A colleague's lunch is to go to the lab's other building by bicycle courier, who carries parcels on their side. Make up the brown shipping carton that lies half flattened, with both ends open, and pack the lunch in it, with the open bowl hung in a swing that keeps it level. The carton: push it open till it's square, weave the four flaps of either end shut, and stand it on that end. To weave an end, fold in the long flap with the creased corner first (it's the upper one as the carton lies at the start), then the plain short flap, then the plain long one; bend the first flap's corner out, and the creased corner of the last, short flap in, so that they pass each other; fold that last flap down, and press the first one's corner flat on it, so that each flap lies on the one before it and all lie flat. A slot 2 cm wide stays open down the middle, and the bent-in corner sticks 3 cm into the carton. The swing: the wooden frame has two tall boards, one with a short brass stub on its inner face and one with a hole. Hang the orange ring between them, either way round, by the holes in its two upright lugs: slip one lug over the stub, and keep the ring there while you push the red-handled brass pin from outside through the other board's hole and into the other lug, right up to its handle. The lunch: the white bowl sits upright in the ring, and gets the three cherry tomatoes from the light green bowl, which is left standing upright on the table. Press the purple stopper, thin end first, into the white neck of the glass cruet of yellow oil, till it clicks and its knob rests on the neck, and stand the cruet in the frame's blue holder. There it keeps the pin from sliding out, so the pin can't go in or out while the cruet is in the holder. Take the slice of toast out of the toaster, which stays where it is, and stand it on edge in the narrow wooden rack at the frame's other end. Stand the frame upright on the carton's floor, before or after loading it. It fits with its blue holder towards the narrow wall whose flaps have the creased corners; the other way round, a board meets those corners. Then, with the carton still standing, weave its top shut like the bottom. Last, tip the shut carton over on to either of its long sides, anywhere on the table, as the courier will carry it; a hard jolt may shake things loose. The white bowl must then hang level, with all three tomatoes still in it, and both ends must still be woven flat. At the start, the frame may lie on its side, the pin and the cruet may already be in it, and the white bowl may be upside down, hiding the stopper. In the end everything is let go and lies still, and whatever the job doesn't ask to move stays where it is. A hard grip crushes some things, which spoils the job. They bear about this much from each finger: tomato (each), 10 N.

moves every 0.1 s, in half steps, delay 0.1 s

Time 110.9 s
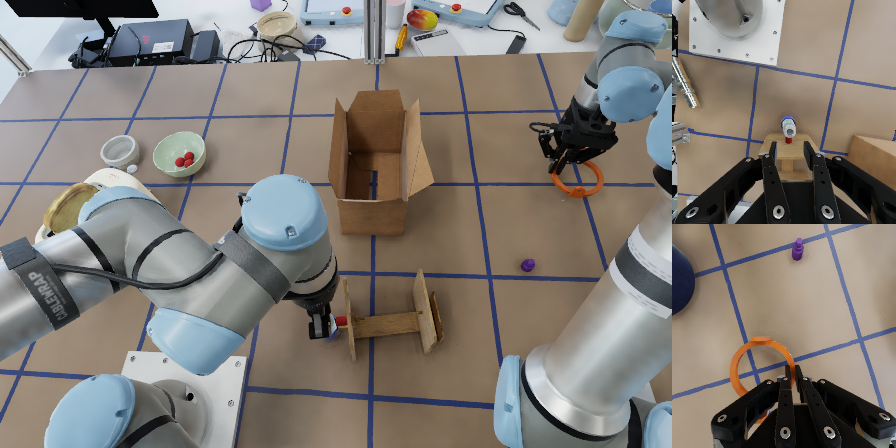C560 R611681383495599486406500534010 L484653297501600500490500599045

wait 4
L498512501500502500500
L496524501
L494534502
L492542502500504500500
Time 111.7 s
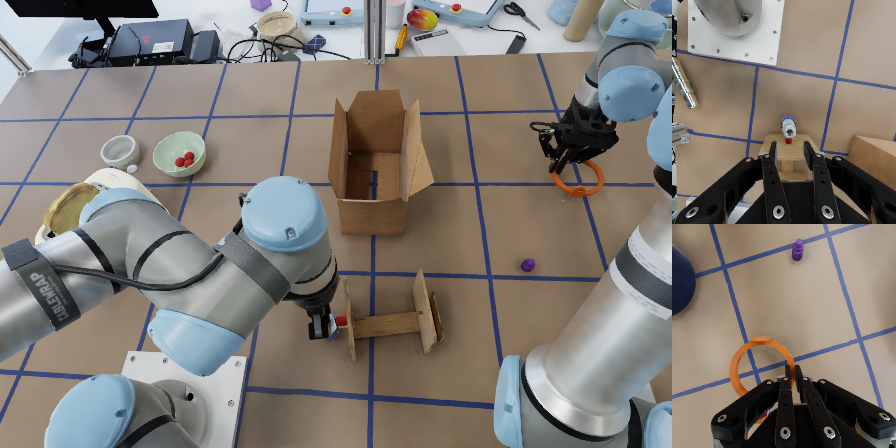C560 R611680383495599486406500534010 L483655297501600500490500600045

L490546503
L492538502
L494538502
L498540501
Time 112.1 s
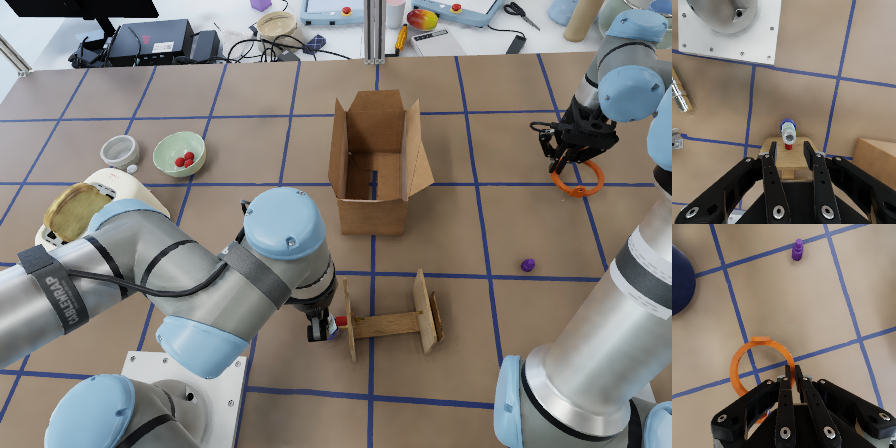C560 R611680383495599486406500534010 L482660297501600500492500600045

L498544501
L500536500
L500538500
L500540500
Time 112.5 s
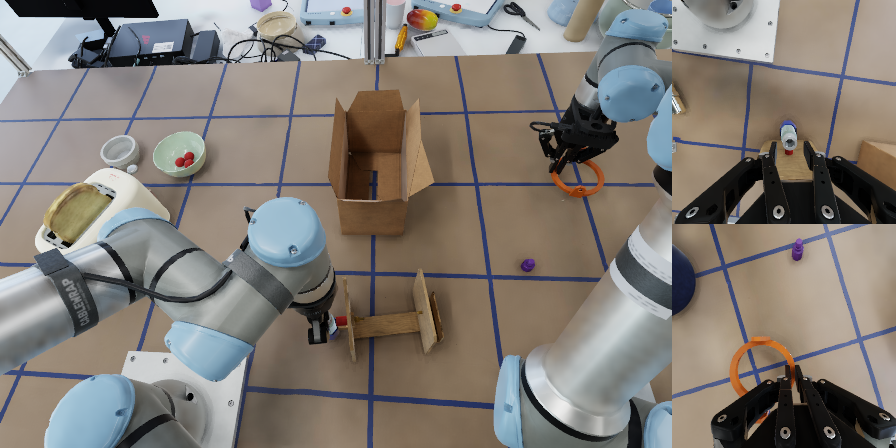C560 R611680383495599487406500534010 L482664297501600500492500600045

L500544500
L500538500
L500526500498500501460
L500516500498500501460
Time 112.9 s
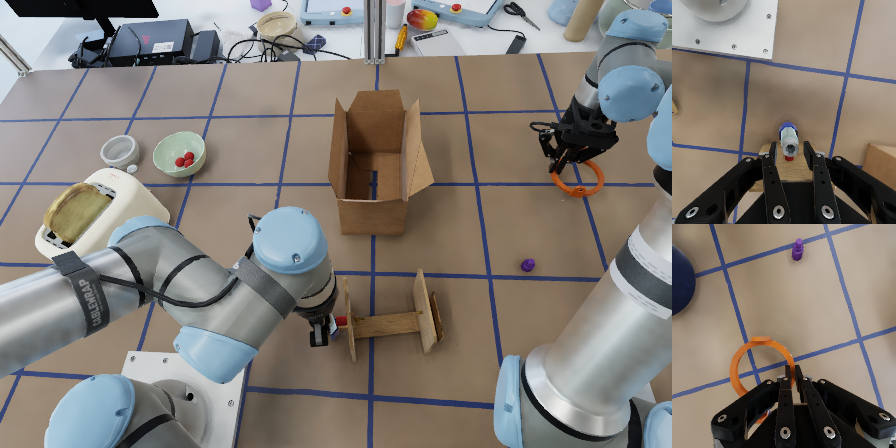C560 R611680383495599486406500534010 L482669297501600500492500600045

L500508500498500501460
L500504500
L500502500500500500463
L500502500500500500474
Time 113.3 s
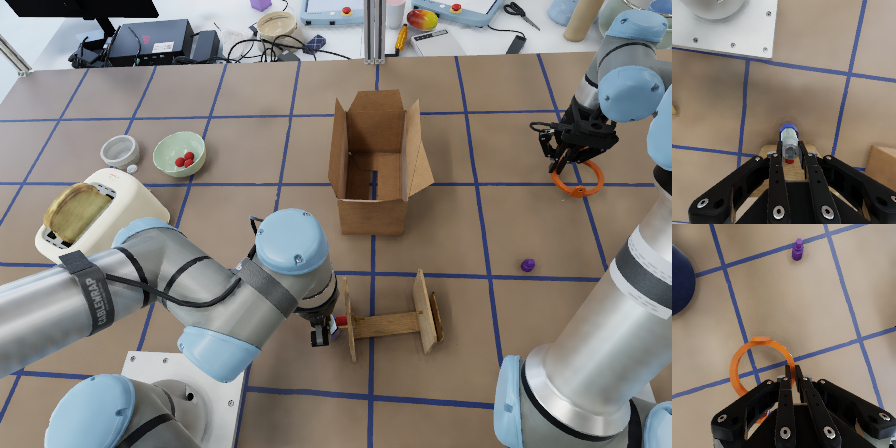C560 R611680383495599486406500534010 L482670297500600500492501600027

L500502500500500500474
L499502498501500502474
hold
hold
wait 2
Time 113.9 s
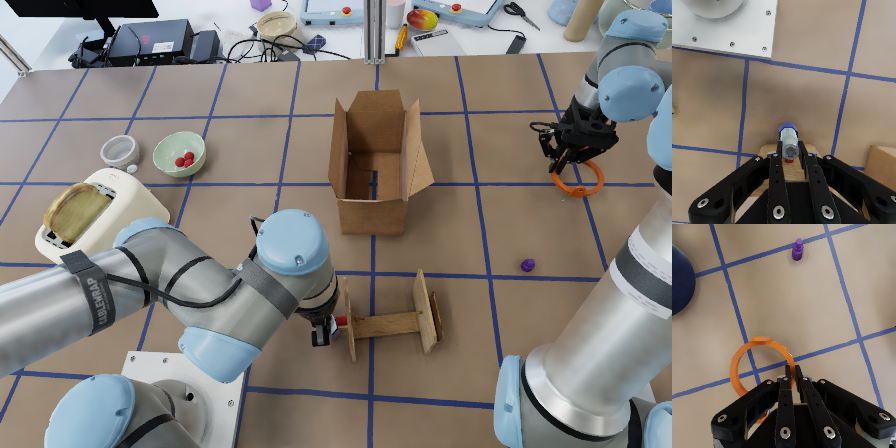C560 R611680383495599486406500534010 L482670297500600500492500600027

L498490499
L498478499
L498466499
L501456502
L501452502
